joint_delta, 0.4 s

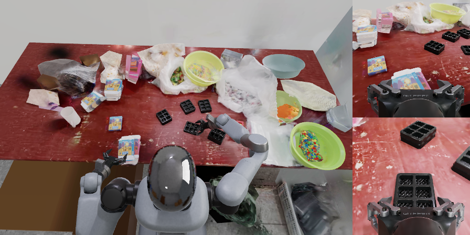R joints 0 54 -73 56 52 -2 -41, 590 -136 11, 21 63 -75, 95 -31 0, 102. L joints 128 -72 -75 -137 -28 30 30, 309 346 201, 81 -20 -56, -25 -97 -3, 102. Camera -142 -9 1359, 52 1 -85, 3 -100 1

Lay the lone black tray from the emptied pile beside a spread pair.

R504497503511503489505481
